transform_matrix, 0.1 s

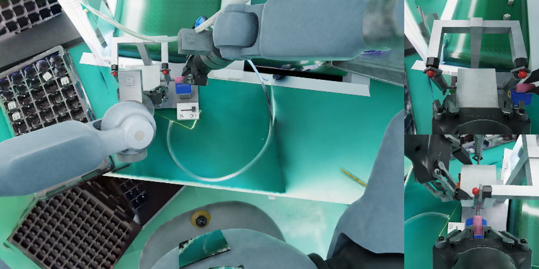R 474 -82 131, 12 36 -93, 95 -30 1, 15. L 487 13 125, 49 -15 -86, -30 -95 0, 72. Camera 154 -17 1129, 17 -6 -98, -33 -94 0
right matrix: 0.271 0.955 0.122 0.474 0.886 -0.297 0.355 -0.082 0.375 0.012 -0.927 0.131; gripper: 0.015
left matrix: 0.818 -0.298 0.493 0.487 -0.256 -0.955 -0.152 0.013 0.516 -0.002 -0.857 0.125; gripper: 0.072

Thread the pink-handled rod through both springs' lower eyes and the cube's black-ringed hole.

right matrix: 0.272 0.955 0.121 0.476 0.886 -0.297 0.356 -0.075 0.376 0.011 -0.927 0.130; gripper: 0.000
left matrix: 0.818 -0.297 0.493 0.487 -0.256 -0.955 -0.152 0.013 0.515 -0.002 -0.857 0.126; gripper: 0.060
